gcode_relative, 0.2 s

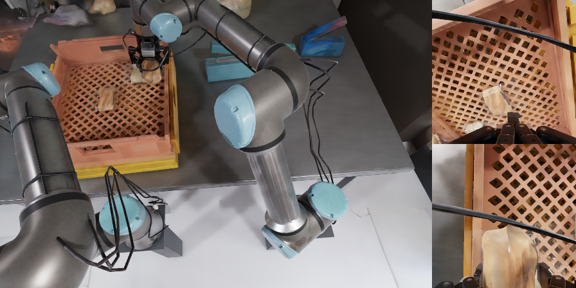R 540 241 249, 0 16 -99, -7 98 16, 69. L 355 530 348, 47 -15 -87, 30 95 0, 0. Camera -189 21 942, 48 -1 -88, -6 -100 -2

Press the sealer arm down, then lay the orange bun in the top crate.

T1 G91 G1 X-14.1 Y23.3 Z-32.3 A-0.2 B0.0 C-0.6 S68.6
T2 G91 G1 X0.0 Y-0.4 Z-0.1 A0.0 B0.0 C0.0 S0.5
